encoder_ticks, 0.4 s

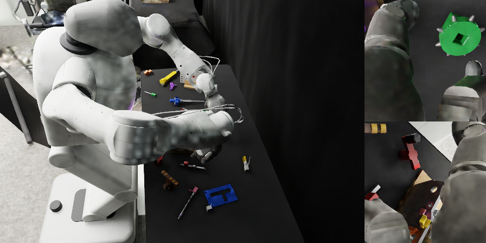R joints 132 -43 -55 92 -60 54 4, 340 -226 230, -78 -7 -62, -61 -11 78, 93, tips -62 -44 199, -62 -158 197, -24 -78 97, -5 -82 91, 16 -87 80. L joints 89 -16 -30 56 -122 -9 15, 539 65 82, 25 15 -96, 53 -85 1, 66, tips -53 58 200, -53 137 200, -25 77 99, -5 79 94, 14 83 85. Camera 259 -829 1058, 8 68 -73, 99 -12 0
3550,1563,1421,3095,1371,2657,2089,93,-62,-44,199,-62,-158,197,-24,-78,97,-5,-82,91,16,-87,80,3063,1867,1708,2685,656,1951,2215,66,-53,58,200,-53,137,200,-25,77,99,-5,79,94,14,83,85

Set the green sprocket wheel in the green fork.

3550,1563,1421,3095,1371,2657,2089,93,-62,-44,199,-62,-158,197,-24,-78,97,-5,-82,91,16,-87,80,3055,1881,1703,2667,646,1940,2215,67,-53,58,200,-53,137,200,-25,77,99,-5,79,94,14,83,85
